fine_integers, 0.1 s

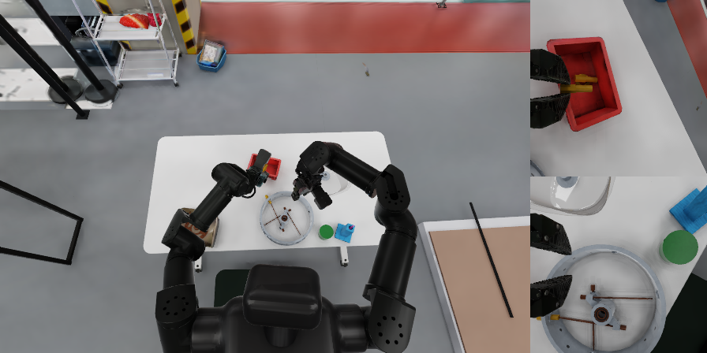R 462 -137 127, -1 0 -100, -49 87 0, 29. L 602 22 79, 54 -23 -81, -50 -86 -8, 13. Camera 69 41 1227, 41 -2 -91, -2 -100 2
46186,-13717,12712,7847,-30276,5,2882,60178,2243,7911,28039,-7868,9354,1257

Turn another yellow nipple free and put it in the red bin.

44784,-13986,12890,6086,-30670,-9,2951,63684,1336,8184,27942,-6577,8831,0
